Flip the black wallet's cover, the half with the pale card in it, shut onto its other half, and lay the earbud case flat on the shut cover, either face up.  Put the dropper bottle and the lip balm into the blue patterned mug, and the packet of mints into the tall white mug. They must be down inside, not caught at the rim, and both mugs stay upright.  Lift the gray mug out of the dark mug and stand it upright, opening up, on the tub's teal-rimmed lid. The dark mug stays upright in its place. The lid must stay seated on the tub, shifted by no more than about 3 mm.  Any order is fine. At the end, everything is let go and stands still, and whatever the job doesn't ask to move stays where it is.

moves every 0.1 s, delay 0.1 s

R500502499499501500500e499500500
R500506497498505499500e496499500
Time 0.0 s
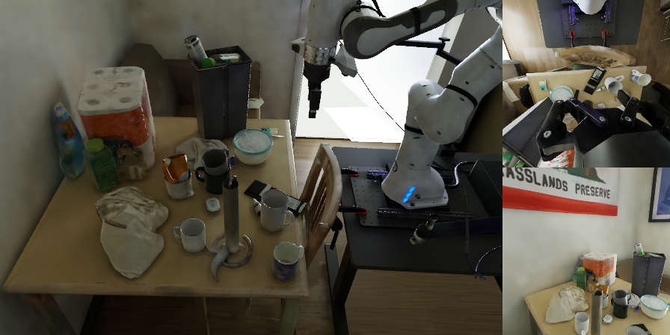C542 R556660493502600504492504400088e673576490

R501513494495510497500e491497499
R501521490492517495500e485495499
R500529486489524493500e479494498
R499535484486531491500e472492498
R498540483485538489500e467492498
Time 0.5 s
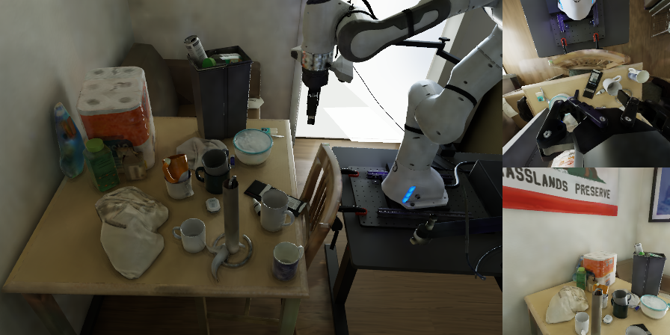C542 R557667489509599494472497404088e668574490

R497544482484544487500e463492499
R497547481484549484500e459492500
R496548481484553481500e455494502
R496549482485557478500e452495504
R495549483485560474500e450497506
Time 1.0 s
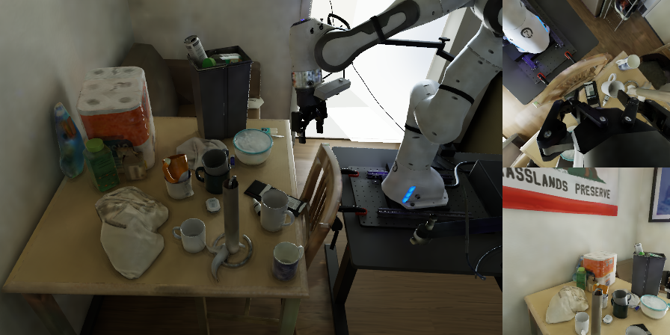C542 R558684481518592465421492439088e654572490

R494549485486562471500e448499508
R493548489487563468500e447501510
R493548492487563465500e447504512
R493548496488563463500e448506514
R494547499488563461500e450509515
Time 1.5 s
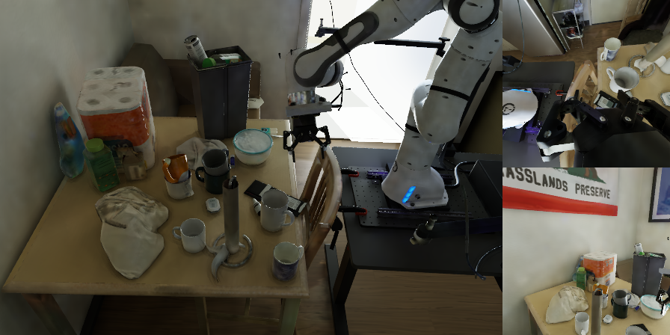C542 R557702476513576437404526512088e636572493

R495547503488561460500e453511516
R497546506489558460500e456512517
R498544509489555461500e459514518
R500542510490552463500e464514518
R501538510490547465500e468514517
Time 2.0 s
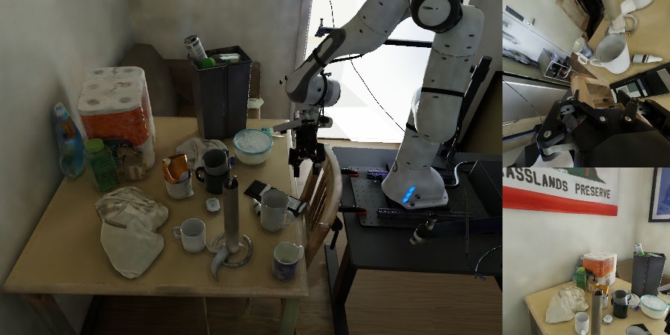C542 R557719477495564423457568559088e620576499

R503535510491542468500e473513515
R503530509492537472500e477512513
R503525509494531477500e482510511
R503519508495524482500e488508509
R501512507497517488500e493505507
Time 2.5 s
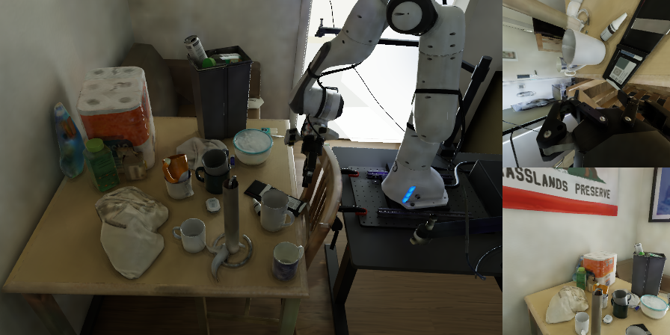C542 R559730480482560422511580559088e611581504

R499506505498511493500e497502504
R498502504499507496500
R497499503500505498500
R497498502500504499500
R497498502500503500500
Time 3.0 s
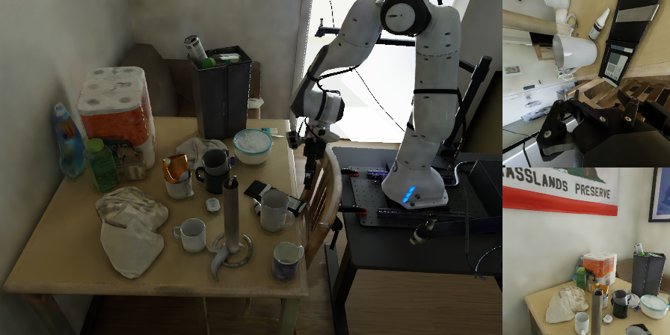C542 R559732481481560422520580557088e609582505

R497498502
R498499502
R499499502
hold
hold
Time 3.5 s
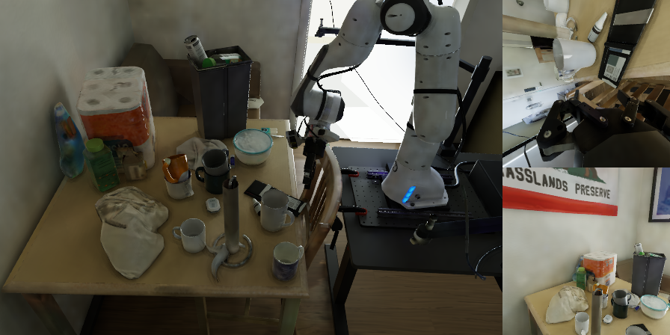C542 R559732482479560423521580556088e609582505

R500499499
R500499498
R500498499
hold
hold
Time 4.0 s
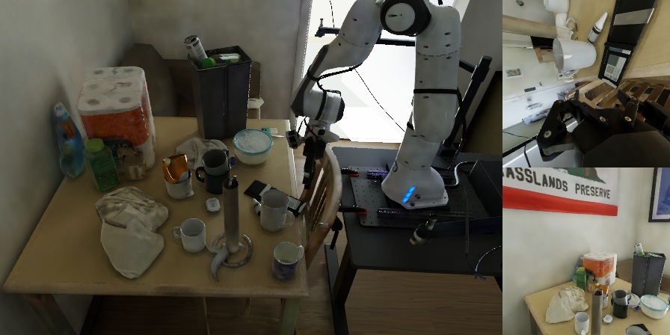C542 R559732481479560423521580556088e609582505

hold
hold
hold
hold
hold
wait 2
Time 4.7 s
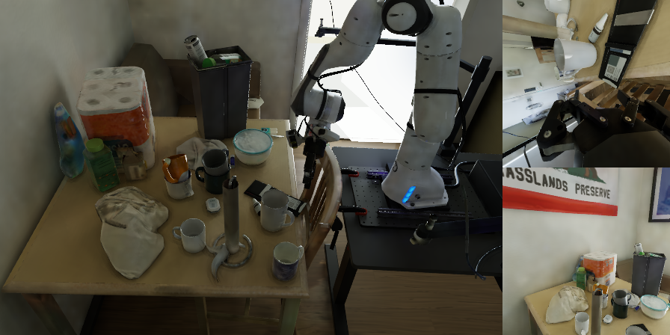C542 R559731481478560423521580556088e609582505

hold
R501510497
R502520494
R502530491
R502539488
R501542486
R498542486
R494537486
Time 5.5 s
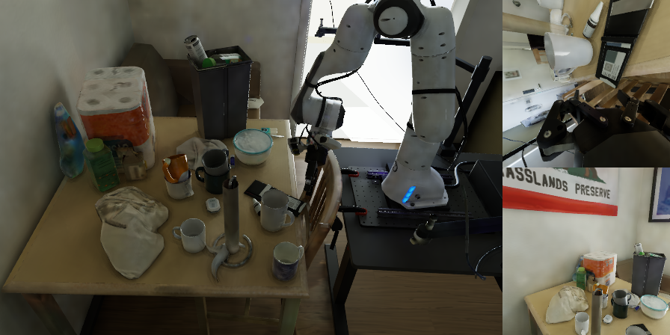C542 R561739477478560423523580556088e603586506

R491532485
R490527485
R491524484
R492521487
R494518490
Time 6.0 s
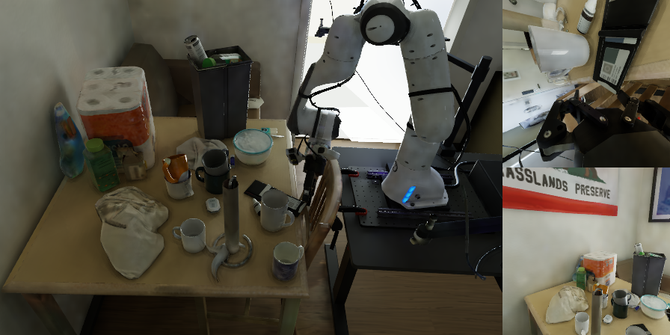C542 R559746472478560423523580555088e597591507

R495507494
R495496496
R495486498
R495476498
R493465500502498501500
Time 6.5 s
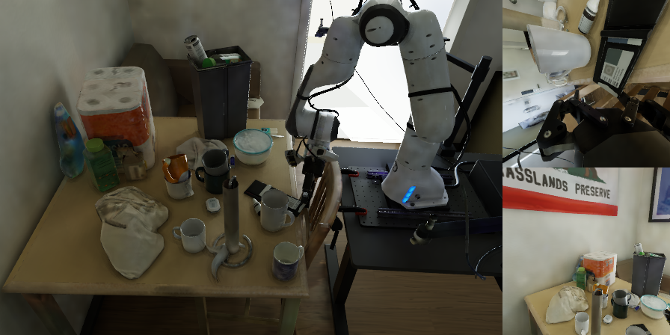C542 R557744472477560423523580555088e598590506

R492457502502496501500
R486454505505494503500
R482454509508492506500
R478462512512488509500
R477470514515485510500
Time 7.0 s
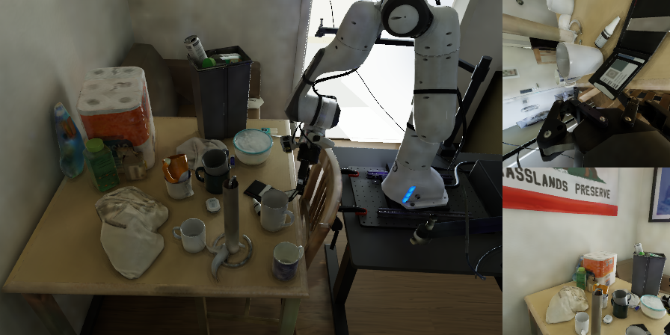C542 R550730476477563426515577562088e609582502

R475482515516483511500
R471491516517482511500
R469502517517481511500
R468510517517479511500
R467508515515479510500
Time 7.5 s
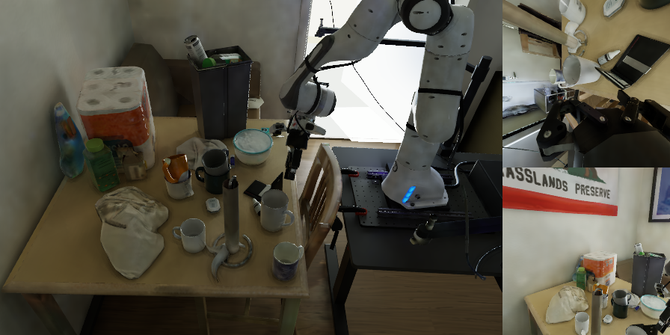C542 R541724483480575437492562578088e616578498

R466506514514479509500
R478497522513479509500
R491489531513478509500
R503490539512478509500
R511489544512478509500
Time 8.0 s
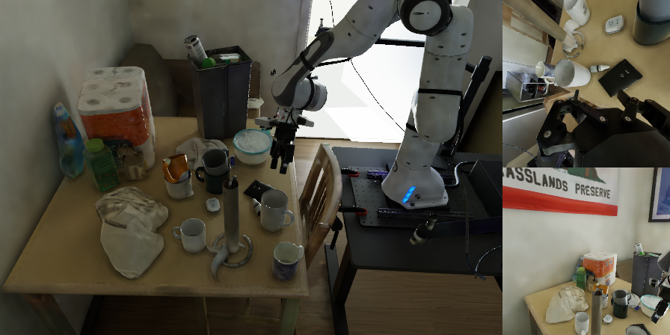C542 R534721492484584447467546582088e616578498

R512492539509481507500
R513496539508482506500
R513499540508481505500
R512501540507481504500
R509501543507481504500
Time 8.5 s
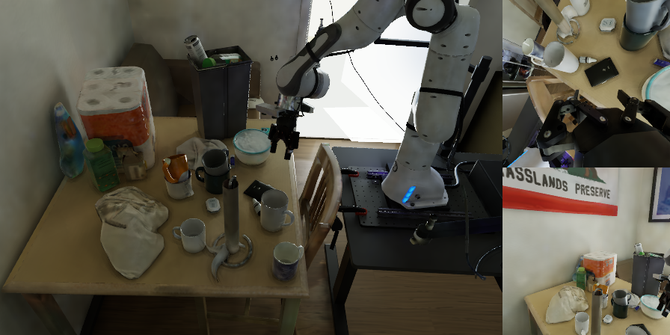C542 R537718509486589456447531579088e620576499

R505501545507481504500
R503501547507481504500
R502503534504485502500
R501505535503485501500
R501507538504483501500
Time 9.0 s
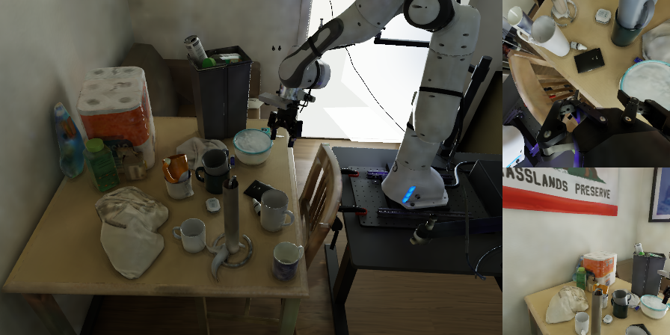C542 R538716524486592463434519573088e621576502

R501508545505481501500
R501509535503484499500
R501510537503484499500
R501510540503482499500
R501510546504481499500
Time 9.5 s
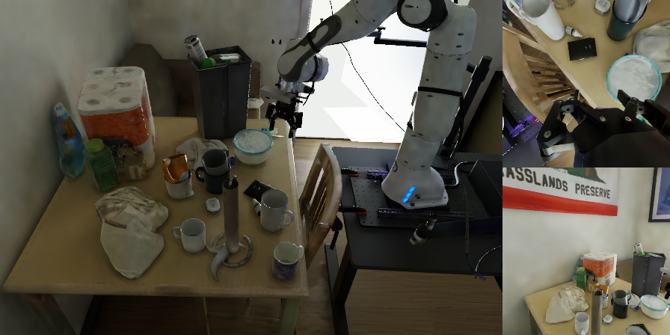C542 R538716538488594469423510562088e619578505

R501510537503484498500
R501511538503484498500
R501512540504482498500
R501512546504480498500
R501512537503484497500
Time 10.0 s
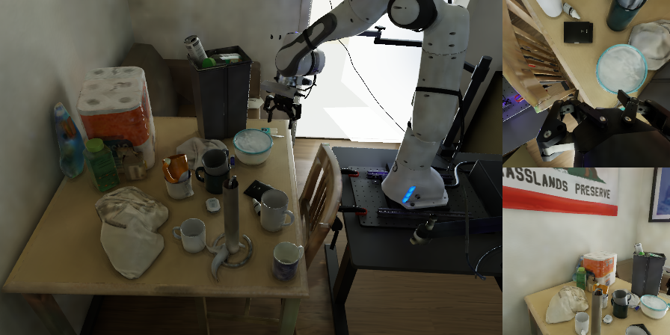C542 R538716553490596476413503550088e616580508

R500515539503484497500
R499518541503482497500
R498520547504480497500
R499519538503484497500
R497524538503484496500
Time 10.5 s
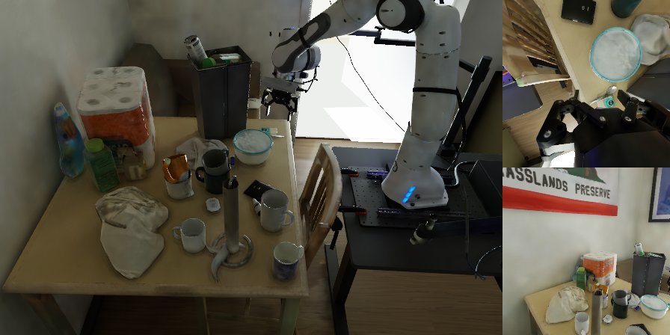C542 R537718568491598481407499536088e611583513

R494528538503483496500
R492532543504482496500
R493530536503485496500
R493533535503485496500
R492534533503485496500
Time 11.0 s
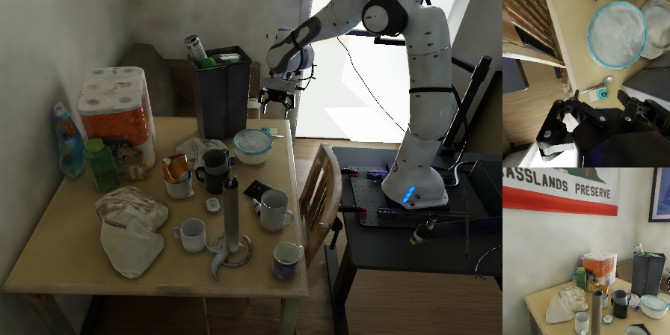C542 R534723579494599485403497523088e605589519

R491534531503486496500
R492532529503487496500
R493530525503489497500
R495528519502490497500
R497527514502491497500
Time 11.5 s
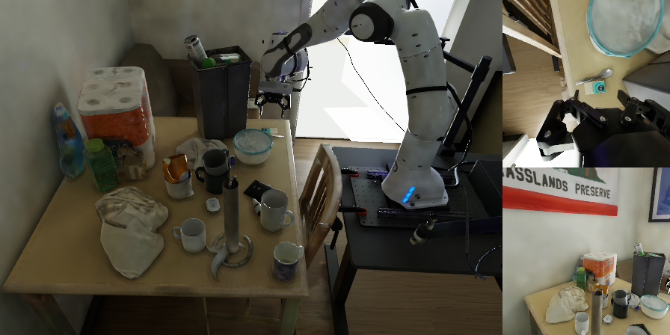C542 R532730587496599488401498513088e600595523

R498525511502492497500
R498525509501493497500
R498524508501493497500
R499524508501493497500
R499523508501493497500
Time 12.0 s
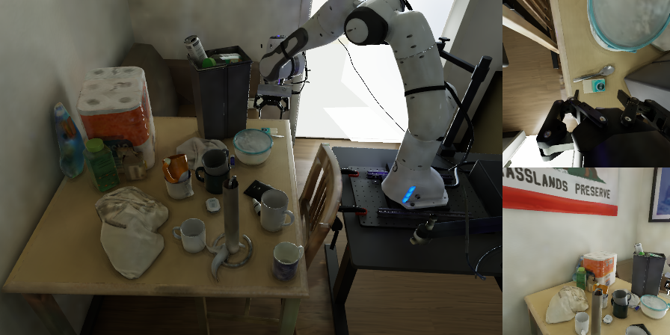C542 R531734589497599489401498510088e597598525

R500521507501493497500
R500518506501494498500
R500516505500494498500
R500514504500495498500
R500514504500495498500
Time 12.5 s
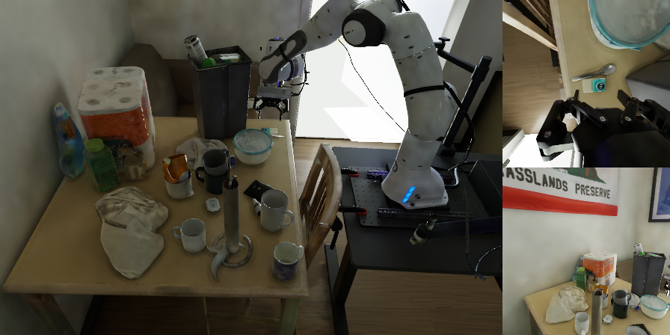C542 R531735590497599489400498509088e596600526

R501514504500495497500
R501513503500495498500
R500510502500497498500
R500505501
hold
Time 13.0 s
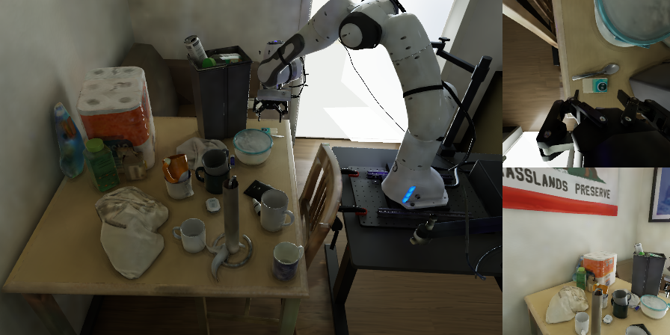C542 R531740591500599490400500505088e595602527

R500497500
R501496499
R502497498
R503497498
R503497497
R503497497
R502497498
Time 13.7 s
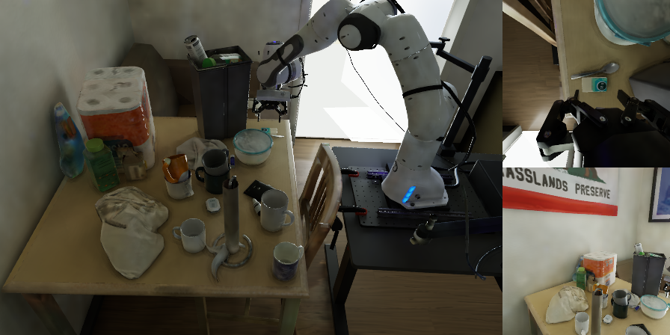C542 R530739591500599490400500505088e594603527

R502497498
R502497499
R501498499
R502499499
hold
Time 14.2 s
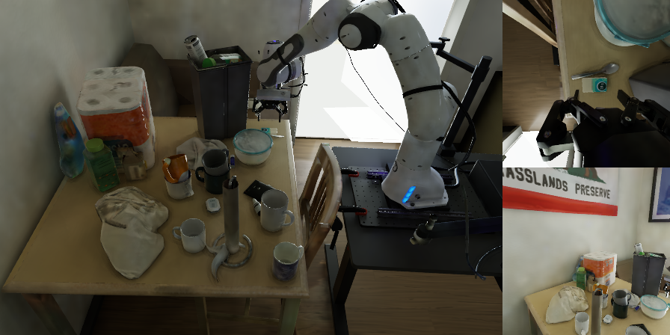C542 R530739591500599489400500505088e594602527

R502500499
R502500499
hold
hold
hold
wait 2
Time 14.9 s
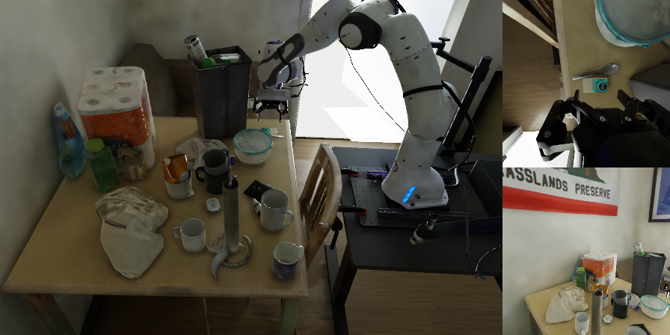C542 R531739591500599489400500505088e594602527

hold
R499511500500499500500
R500519500500498500500
R499525500
R497524502501497501500
R495525503501497501500
R493523504501497502500
R492521504501497502500
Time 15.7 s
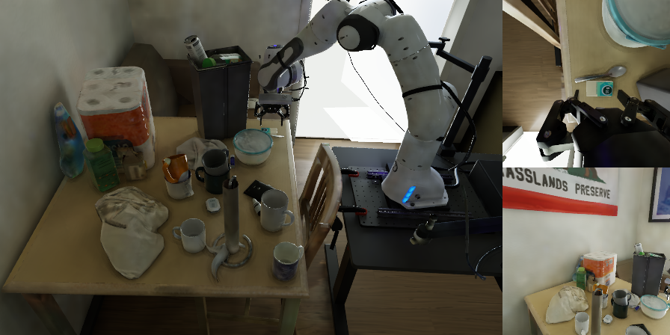C542 R533744589502599488400502503088e593604528

R491520505501497503500
R491520506501497503500
R490520506501498503500
R490520507501498503500
R490517507501498503500
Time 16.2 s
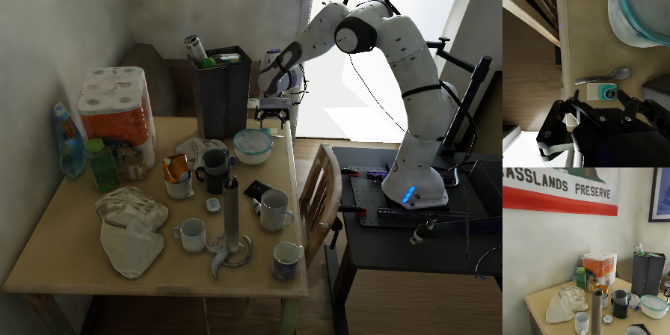C542 R534748589503599489400503501088e592606528

R489514507501499503500
R489511507501499503500
R489509507501499503500
R489509507
R489509507
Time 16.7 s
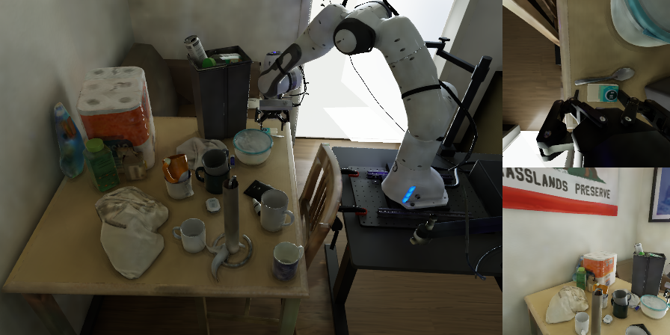C542 R533749589502599489400502500088e591607529

R491509506
R493507504
R495504502
R497501501
R498499499
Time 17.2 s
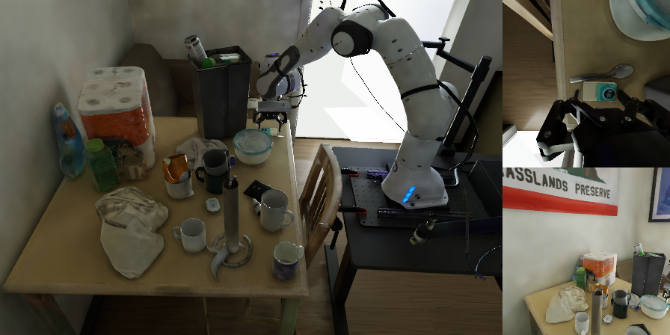C542 R531752591501600490400500499088e591609530

R500498499
R501498498
R501498498
R501498499
R502498499
R502498499
R502498499
R502498499
R501498499499500500460
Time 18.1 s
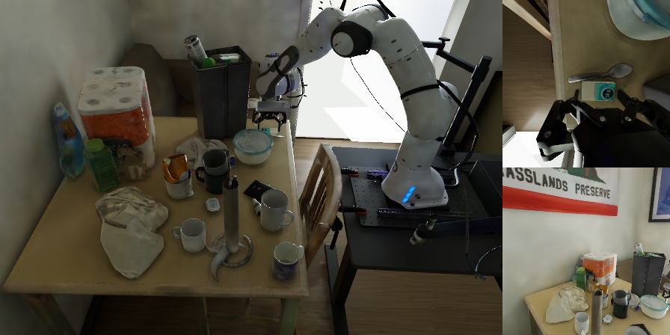C542 R531752591500599490400500500088e591609530

R502498499499500500460
R502498499499500500460
R501498498500500500460
R501499498499500499460
R502500497499500499460
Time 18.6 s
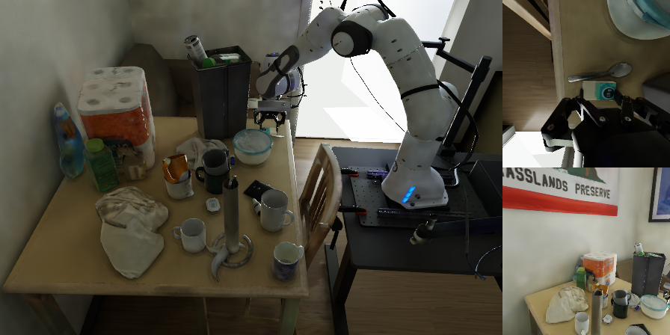C542 R531751591500599490400500500069e591609530

R502500497499500499460
R501500498
R501500498
hold
hold
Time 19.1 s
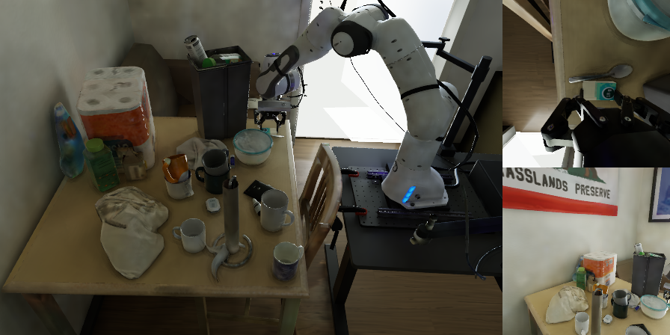C542 R531752591500599489400500500069e591609530

R503494502500497500490
R506490505501494500490
R510489510501486500490
R515491513501481500490
R515494511501484499490
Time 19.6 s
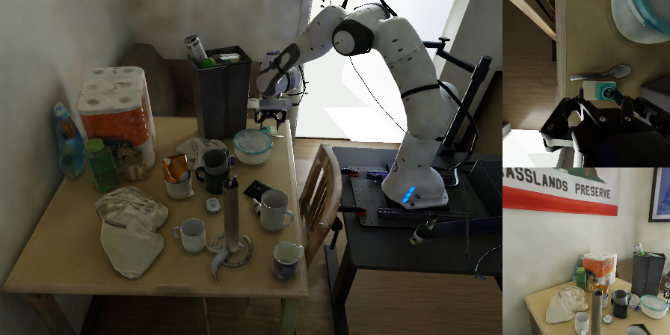C542 R532749592500599489401499490069e592608531

R515498510501482499490
R513500508501480499490
R510501506501483499490
R509502506501484499490
R509502506501484499490
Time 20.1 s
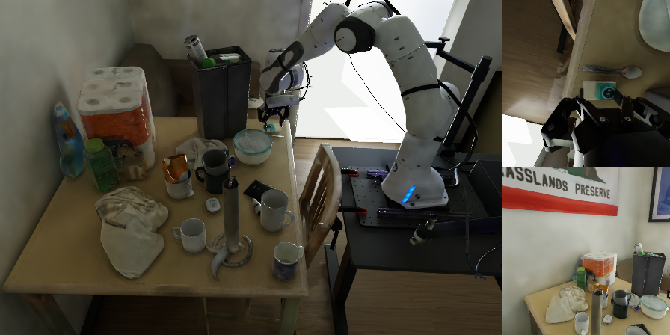C542 R536749595502599490405499470069e594608533

R508503506501485499490
R507506506501488499490
R505508505501492499490
R504509504501495499490
R503509504501496499490
